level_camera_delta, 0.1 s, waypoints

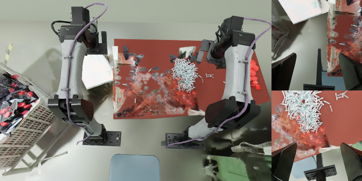R 354 615 384, 16 91 37, 95 -4 -31, 87. L -207 588 435, -3 85 52, 100 3 2, 87. Camera 854, -1 93 37, 100 1 0

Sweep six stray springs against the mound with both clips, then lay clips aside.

R518542539502519494500 L517522554509492502500
